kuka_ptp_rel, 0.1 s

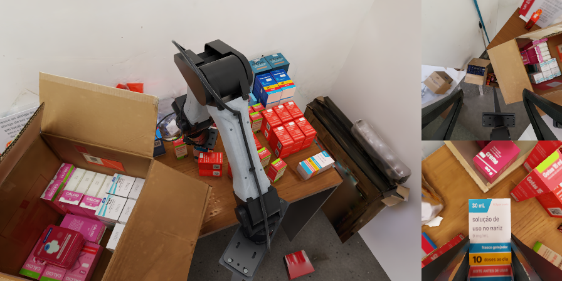R joints -29 127 50 6 19 43, 294 -453 70, 11 -43 -90, -96 -27 1, 50. L joints 14 76 98 -85 6 11, 268 277 491, 45 1 -89, 3 -100 0, 98. Camera -21 -11 831, 32 -49 -81, -84 -54 -1

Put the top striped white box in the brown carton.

R: PTP_REL {A1 0.25, A2 -1.36, A3 0.30, A4 -0.86, A5 -0.20, A6 0.04}
R: GRIP(45.5)
